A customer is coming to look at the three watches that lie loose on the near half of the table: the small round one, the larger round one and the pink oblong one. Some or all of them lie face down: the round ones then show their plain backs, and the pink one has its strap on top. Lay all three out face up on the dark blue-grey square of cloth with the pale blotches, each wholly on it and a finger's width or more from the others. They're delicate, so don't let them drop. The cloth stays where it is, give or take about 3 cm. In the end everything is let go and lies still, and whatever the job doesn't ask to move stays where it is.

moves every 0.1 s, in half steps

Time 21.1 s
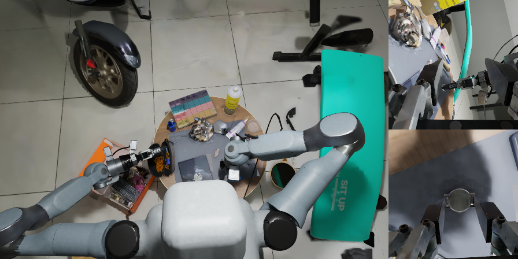C570 R539810314500600500401500512034e613682314 L470772330590517541528406478048e364700243

R491472505497506507500 L508500497500502498500e500494516
R487472506493510511500 L508496501
R486472514493510511500 L506498501500500498500
R482476517492512515500 L506500501499500496500
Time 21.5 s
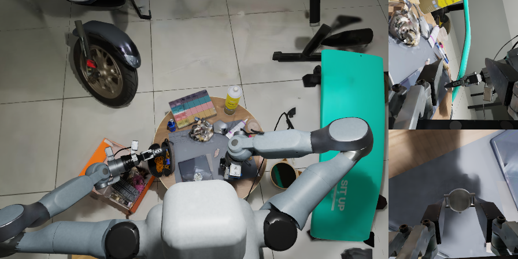C570 R537805314493600495402494518034e618681310 L472771330590515540526406478048e364699246

R479480519488516518500 L508500499499502496500
R480482519488516518500 L508502499
R481482521490516518500 L508500501497500496500
R480480519488516518500 L512500500
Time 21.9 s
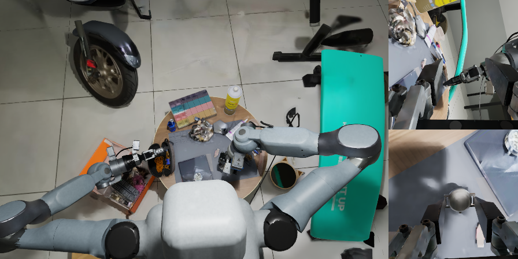C570 R532801315479597487406484529034e623683305 L473771330591514540523405479048e365700249

R480482519488516518500 L512502498497502496500
R481482521488518518500 L512502498497502494500
R480482517488518518500 L512502500
R480484517490516516500 L512502500497500496500
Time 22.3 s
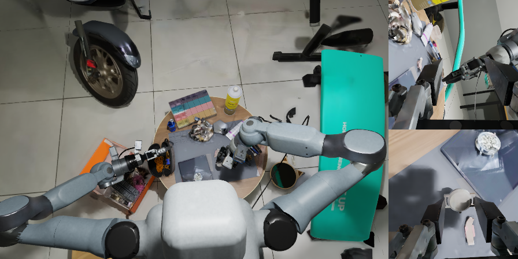C570 R528797318466592482412476541034e627685301 L476771330592511539520404480048e365700253

R480484515488516518500 L514500500497502494500
R480482515486516518500 L516500500497502494500
R484484518488516516500 L512502502497502496500
R482484519488516518500 L514500502499502494500e507496535
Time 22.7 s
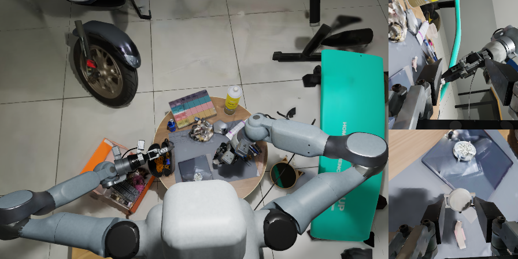C570 R524794320455586478419471551034e628687299 L478771330592509537517403482048e366700256

R480482517487518520500 L516500502499502492500e508496539
R482484517488516516500 L516502502497502494500
R482484517488516516500 L515500504497500494500
R480482515488516518500 L517498504497502494500
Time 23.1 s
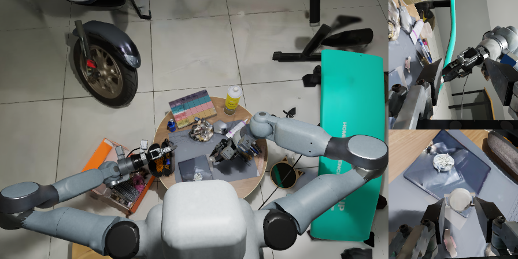C570 R519790322440576476431466564034e630689297 L482771331593505537511402484048e367700264

R484484514488516518500 L517498504497502494500
R482484515486516518500 L517498506499502494500e512496539
R482484517486518518500 L517498504499502494500e514496540
R482484517488516516500 L517500504497502496500
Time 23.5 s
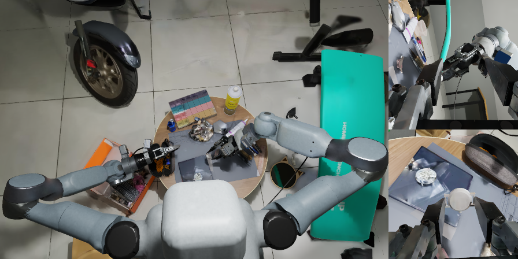C570 R515787325428566477443464574034e631692296 L486771331594501535507401485048e369701271

R482484515488516516500 L515498506497502494500
R480482515488516518500 L515498506497502494500
R484484514488516518500 L513498506499502494500
R484484514486516518500 L513496506e515496532
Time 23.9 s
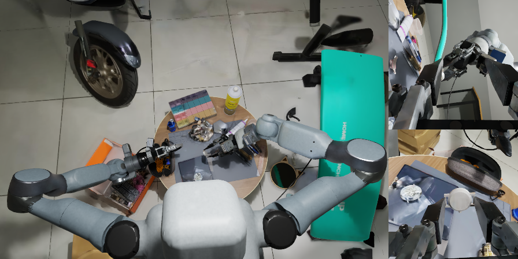C570 R511783327418554479456465583034e632694295 L488770332594498534502401487048e371702275

R482484515486516518500 L513498506497500496500e515494536
R484486514488516516500 L513498504497502496500
R484484514488516516500 L511498505499502496500
R482482515486516518500 L511500505499500496500
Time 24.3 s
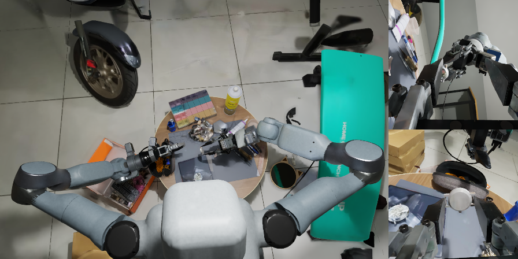C570 R507780329411544484468468589034e632697295 L490770333594496534500401488048e373701280

R484484514486514518500e503524493 L511498505499500496500
R484486512488514516500e503524493 L510498503499502496500e514496526
R486486512488514516500 L509496505e514494528
R485486510490514514500 L507500503500502498500
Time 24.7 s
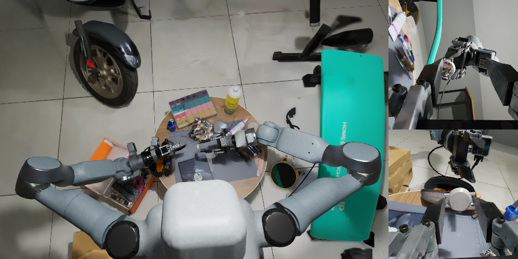C570 R503776332405530490482474595034e632701294 L493770334594494533497401489048e376701285

R489490510492510511500 L503498504
R489488506492508511500 L505500503
R489490508493510509500 L505498503
R489492508493510509500 L505496503500500498500e511492519
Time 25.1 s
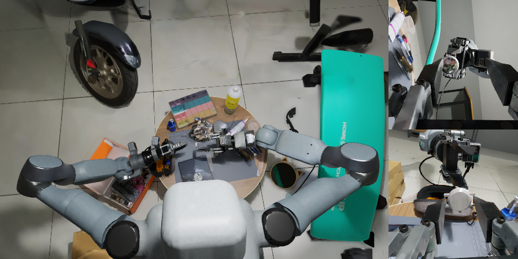C570 R501774333403524495489478597034e632703295 L493770334594493533496401489048e376702286

R489490506493508509500 L504498501e513492520
R491492505493506509500 L504500501
R491490505495506507500
R495496505499504504500 L500496502
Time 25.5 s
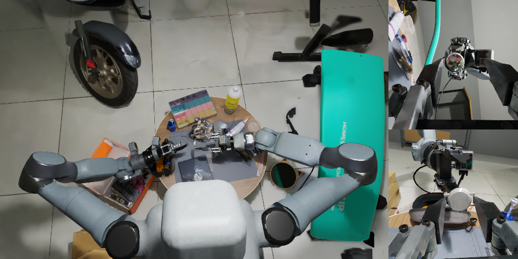C570 R499772335402517499496482598034e632704295 L494770334594493533496401490048e378701289

R494494503497504505500e495494509 L500496502500500498500
R494494503497504505500e493494511 L502496502
R494494503497504505500
R492492503495506507500 L502500502e508496513
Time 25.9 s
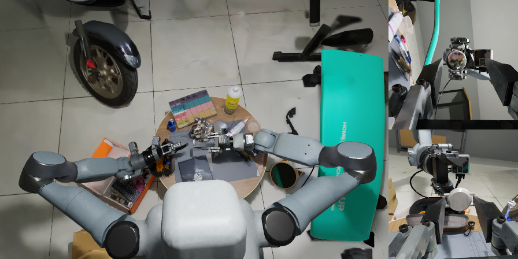C570 R498771336401514502500484599034e631704296 L494769335594492533495401490048e378701289

R492494503495506507500 L502500502e508496513
R492496501495504507500 L502500502
R492494503495504507500
R493494505495506507500 L502498502
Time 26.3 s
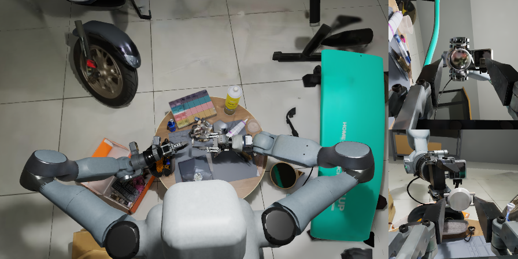C570 R497770336401509505504488599034e630705297 L494769334594492533495401490048e379700290

R493492505497506507500 L502498502500500498500
R492494503497504505500 L502498502
R496494501
R498496500
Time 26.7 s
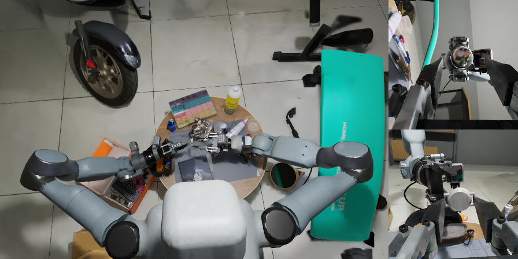C570 R496769337401507507506489599034e630706297 L495769335594491533494401490048e379701291

hold
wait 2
L504502501
L508502501
L510500501
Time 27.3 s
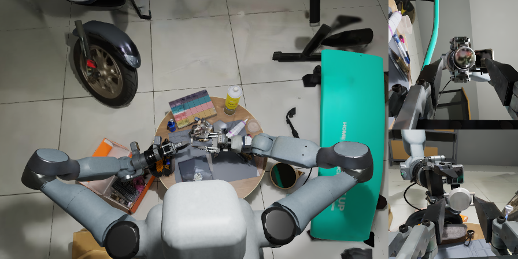C570 R496769336400507507506490599034e630706297 L495770335594491533494401490048e380701292

L510498503
L510498501
L510498499
L510500501
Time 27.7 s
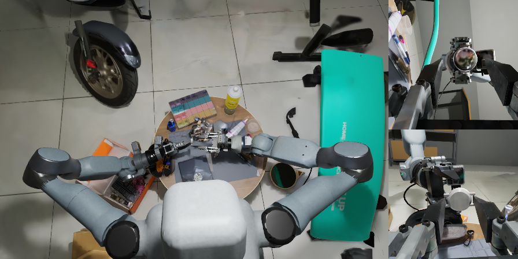C570 R496769336400507507506490599034e630706297 L497770335594491533494401490048e381701293

L512498500
L512498500
L508498501
L506498499500500498494
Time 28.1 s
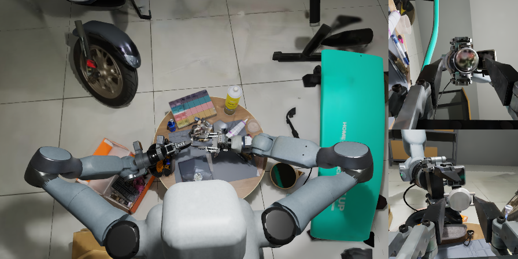C570 R496769337400507507506490599034e630706297 L499770335594491533494401490047e381702293

L502500500500500498494
L502500500500500500488
L500498502500500500488
L502498500500500500488
